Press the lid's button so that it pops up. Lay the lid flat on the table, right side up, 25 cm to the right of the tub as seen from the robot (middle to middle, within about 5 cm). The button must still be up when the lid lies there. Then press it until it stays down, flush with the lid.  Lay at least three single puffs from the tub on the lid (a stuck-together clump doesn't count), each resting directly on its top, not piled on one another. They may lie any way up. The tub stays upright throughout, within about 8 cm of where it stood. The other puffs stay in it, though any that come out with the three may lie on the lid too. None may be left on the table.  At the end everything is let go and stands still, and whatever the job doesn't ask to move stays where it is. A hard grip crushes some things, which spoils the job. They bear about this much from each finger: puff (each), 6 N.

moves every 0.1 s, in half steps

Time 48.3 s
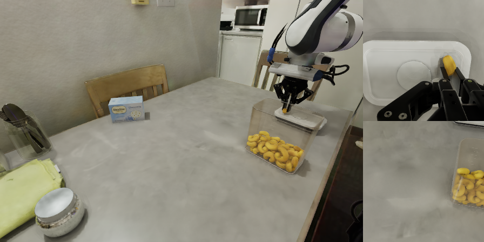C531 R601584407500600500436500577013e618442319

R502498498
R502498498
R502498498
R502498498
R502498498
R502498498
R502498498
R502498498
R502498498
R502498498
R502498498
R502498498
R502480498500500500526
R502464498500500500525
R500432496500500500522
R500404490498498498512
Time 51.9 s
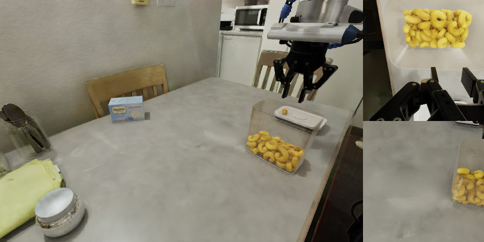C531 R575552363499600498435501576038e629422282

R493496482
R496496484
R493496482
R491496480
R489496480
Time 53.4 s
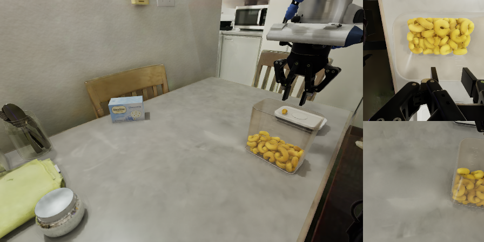C531 R573552359500600500436500577038e631421279

hold
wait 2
R486526494498486504500
R474550487498474510500
R463574479496462514500
R457588477494456516500
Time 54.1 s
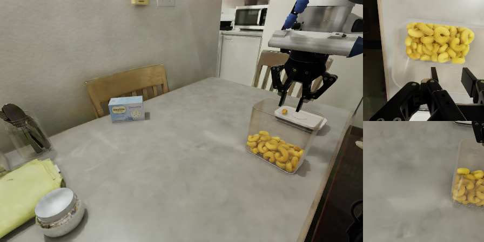C531 R570557357496600501428496569038e629422280

R457592481492456516500
R460586485494458514500
R468572493494466512500
R474562497496474508500
R480554501496480508500
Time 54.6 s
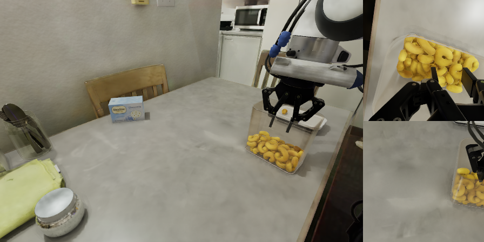C531 R565570353489599497415492552038e621424287

R482546503498484506500
R484540504498488506500
R486534506498490504500
R488532508498492504500
R488530508498496504500
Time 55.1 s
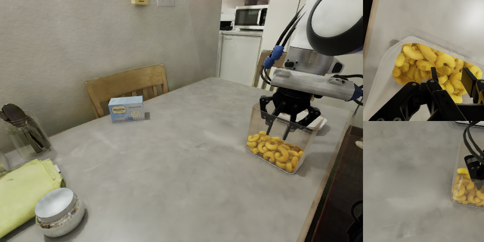C531 R564575352488599496412491547038e618426290

R490530510
R490532510
R492526510
R492522512
R492516512
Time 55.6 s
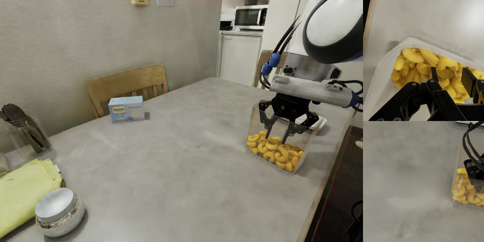C531 R563578352487599496412490547038e616427292

R490512512
R490510512
R490510512
R492512512
R496510508
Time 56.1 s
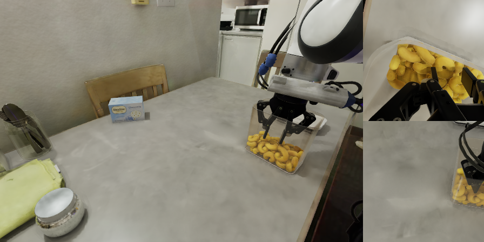C531 R562578353486599496412490546038e615428293

R498506504
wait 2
R500496498
R502496498
R502496498
R502496498
R502496498
R502496496
R502496496
R502496496
R502496496
R502496496
R502496496
R502498496
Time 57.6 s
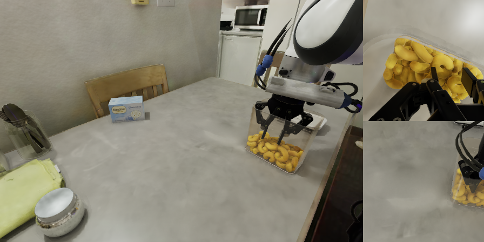C531 R562579354486599496412489546038e614429294

R504498496
R504500496
R504500496
hold
hold
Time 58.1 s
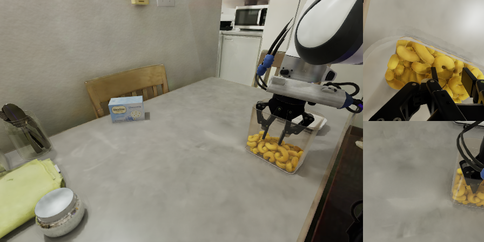C531 R562579353486599495412490546038e614428294

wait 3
R500504500
R502506500
R502508500
R502510500
R502510500
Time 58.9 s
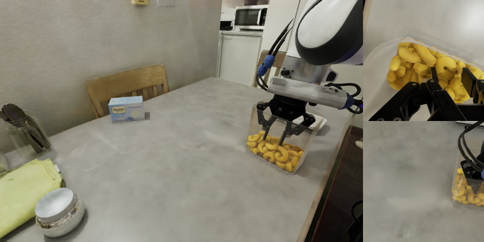C531 R563579352486599495412490547038e614428294

R502510500
R502508500
R502508500
R502508500
R500506502
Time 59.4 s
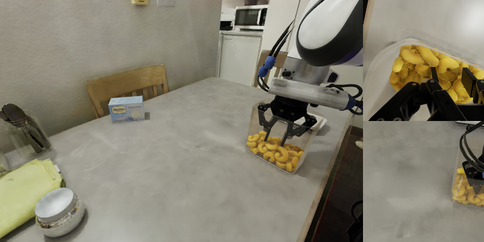C531 R563580352486599494412491547038e614428294

R498508504
R498510504
R496514506
R496516508
R494518508
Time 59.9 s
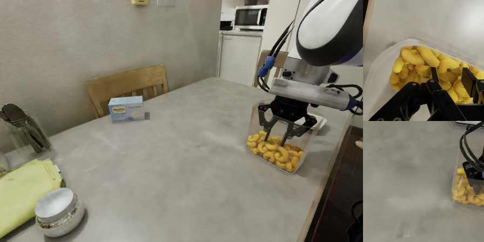C531 R563580352486599494412490547038e614428294

R494520510
R494520510
R494520512
R494520512
R496518512
R496518512
R496518512
R496518510
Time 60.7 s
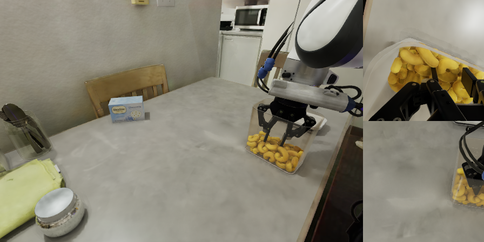C531 R563581352486599495412490547038e614429294

R496516508
R500514506
R502510502
R504508500
R504506498
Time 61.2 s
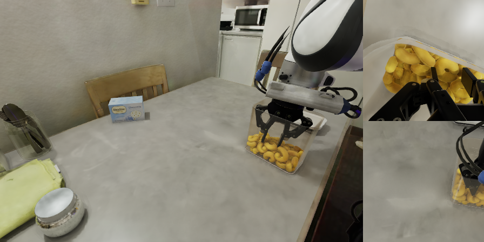C531 R562582353486599496412489546038e613430295

R504506498
R504506498
R504504498
R504504498
R506504498
R506504498
R506504498498498498495
R504504498498498498495
R504504498
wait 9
R502500500
R500498500
R500490500
R500482500
R500470500
R500456502
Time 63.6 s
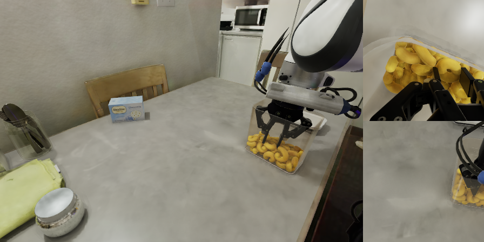C531 R562582353486599495412489546033e613429295

R500434502
R500414500
R500420498
R500434492
R502454490
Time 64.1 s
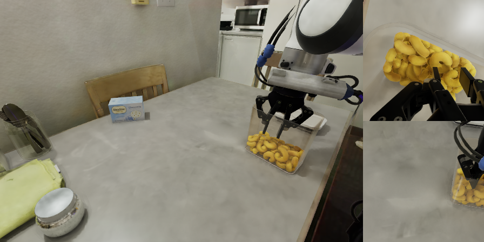C531 R562575355485599495411489545033e616427292

R504468486
R506474486
R506476486
R504476488
R504480490
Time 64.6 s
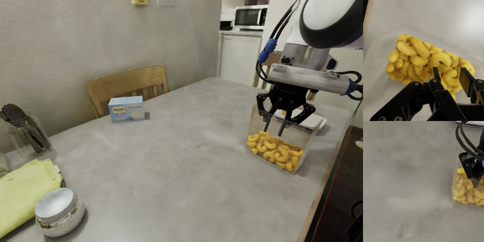C531 R562572354486599495411490545033e618426290

R504488494
R502494496
hold
R500504502
R498506504
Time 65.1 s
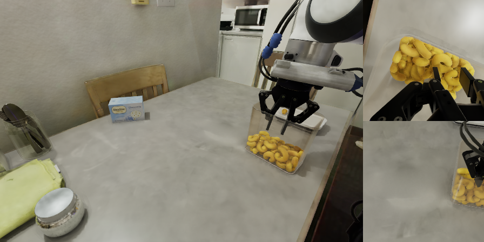C531 R562571353486599495412490546033e619425288

R498504504
R498504504
R498504504
R498504504
R498504504
R498504504
R498504504
R498504504
R498504504
R496502504
R496500506
R496500504
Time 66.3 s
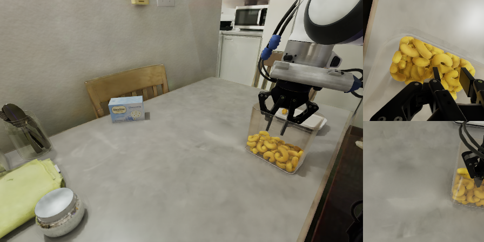C531 R562571353487599494412491546033e619425289

hold
hold
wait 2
R500514500500500502505
R498524500500500502505
R498532500
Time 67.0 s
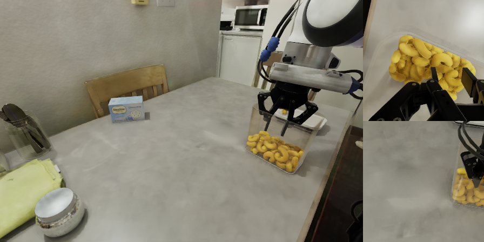C531 R563573353487599495412491546038e618426290

R496534498500500504500
R492530498
R490524498
R490522498500500506500
R490520498500500506500
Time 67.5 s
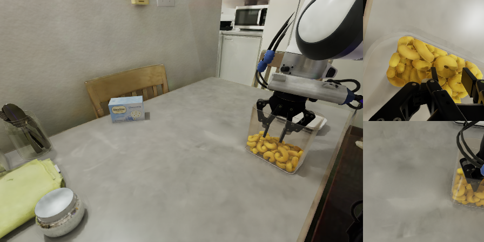C531 R562578353486599495412490546038e615428293

R492520500500500506500
R494514500
R496508502
R496502502
R496500502
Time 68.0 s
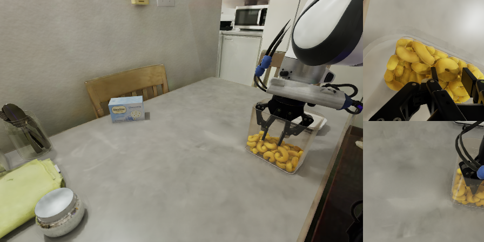C531 R562580353486599494411490545038e613429294

R496500500
R496500500
hold
hold
hold
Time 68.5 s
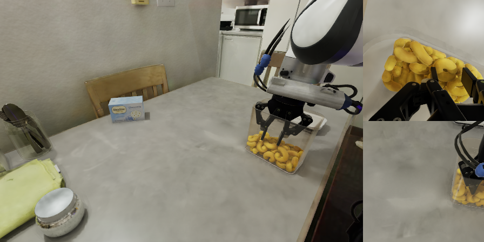C531 R561580353484599495412488546038e614429294

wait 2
R500502498
R502506498
R504506498
R504508498
R506506498
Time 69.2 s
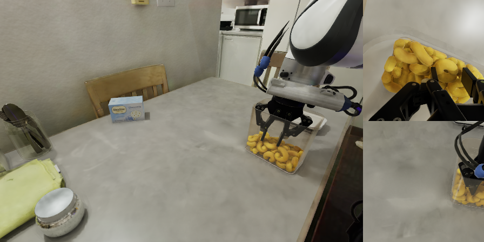C531 R562581353484599495412488546038e613429295

R506504498
R506504498
R504504498
R502504498
R502504498
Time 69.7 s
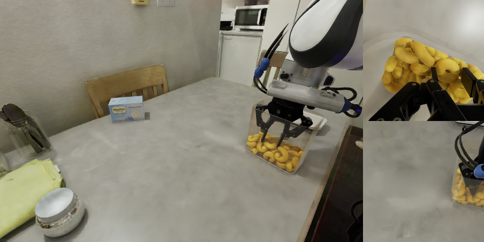C531 R562582353484599495412488546038e613430296

R500504498
R500504498
R500504500
hold
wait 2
R502502498500502500495
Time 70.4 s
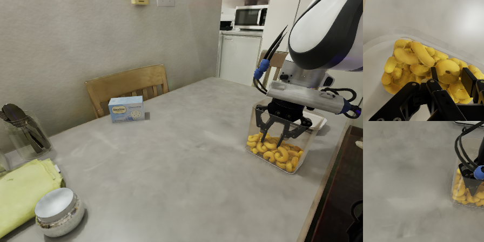C531 R562582353484599495412488546037e613430296

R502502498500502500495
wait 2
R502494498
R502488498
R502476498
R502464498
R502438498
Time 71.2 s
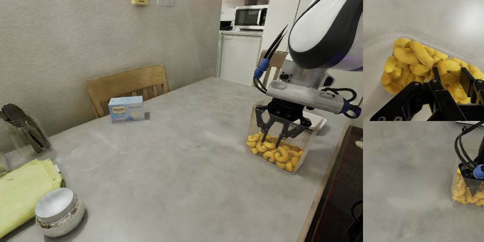C531 R562582353483598495412488546033e613430296

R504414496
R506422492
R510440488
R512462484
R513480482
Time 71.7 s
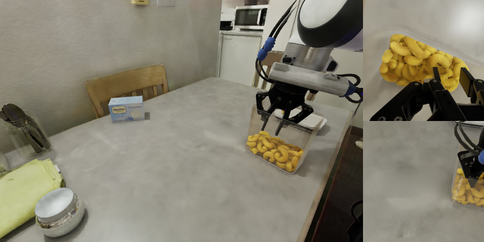C531 R560573355482598496412485545033e617426291

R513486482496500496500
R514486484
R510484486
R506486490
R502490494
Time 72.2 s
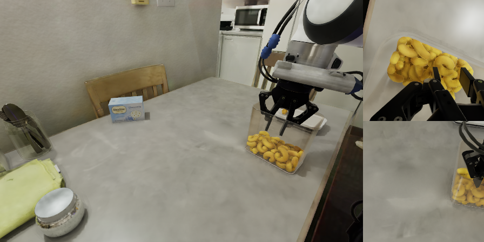C531 R562571353483598495412488546033e619425289

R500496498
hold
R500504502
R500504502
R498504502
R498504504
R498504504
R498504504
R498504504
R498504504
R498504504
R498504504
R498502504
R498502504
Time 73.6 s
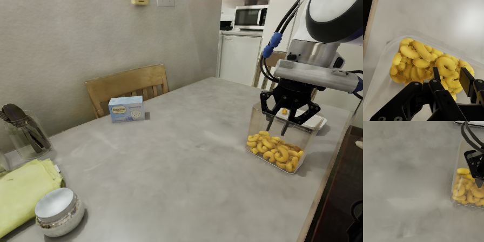C531 R562571352484598494412488546033e620425288

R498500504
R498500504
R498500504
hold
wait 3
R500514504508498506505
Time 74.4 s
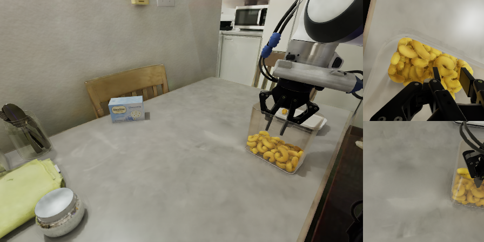C531 R562571353483598495412487546033e619425289

R500524506512494510505
R500532504514494512500
R502534498514494512500
R504526496510494510500
R506520496510496508500
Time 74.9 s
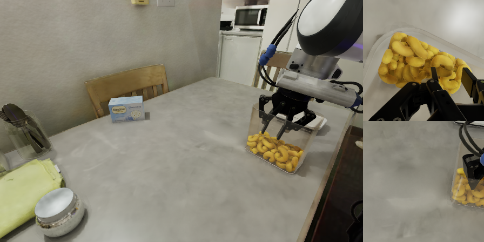C531 R561576355477597501411479541038e616427291

R506516500510496508500
R506516500512496508500
R506518500512496508500
R508516498510496506500
R508512498506498504500
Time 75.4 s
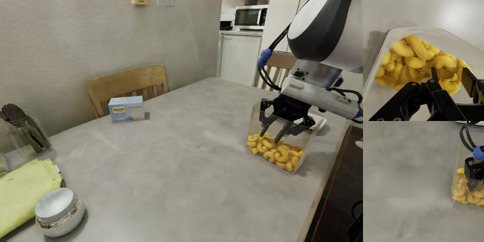C531 R561579355472596506412472537038e614428293

R508506498
R506502500
hold
hold
hold
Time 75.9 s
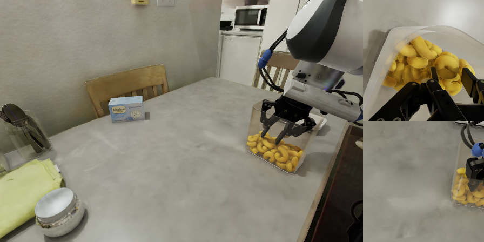C531 R562579355471596507412471537038e614429294

hold
hold
hold
hold
R500506498
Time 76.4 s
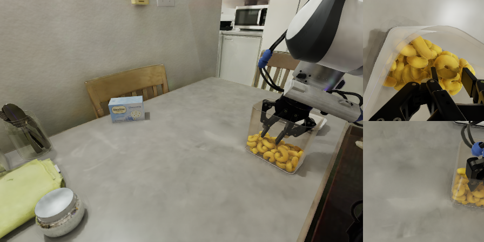C531 R562579355471596507412471537038e614429294

R498510498
R498512498
R496514500
R494514504
R492510506
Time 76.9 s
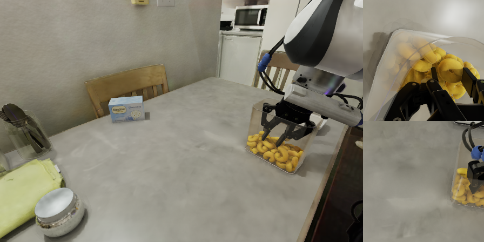C531 R562581354472596507412471537038e613429295

R492506508
R492504508
R492502508
R492500506
R492500506
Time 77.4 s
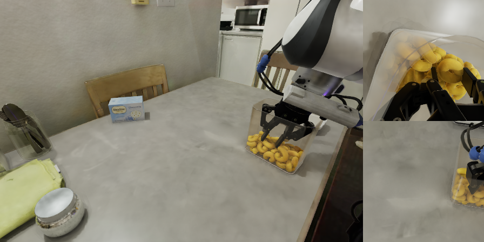C531 R562582355472596507412471537038e613430296

R494500506
R496500504
hold
hold
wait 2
R500500498500500500494
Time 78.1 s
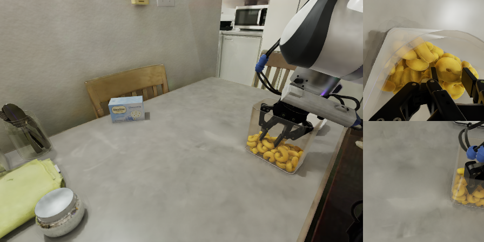C531 R561582355472596508412471537037e612430297

R502500498500500500494
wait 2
R502494498
R502488498
R502476498
R504464498
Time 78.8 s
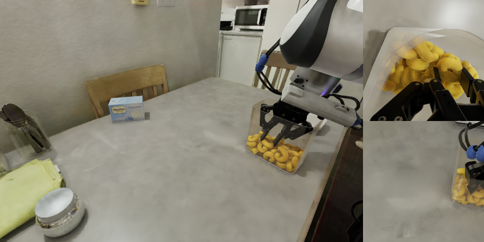C531 R561582356472596508412471537032e613430296

R506438496
R508416490
R507426480
R509444474
R511468470
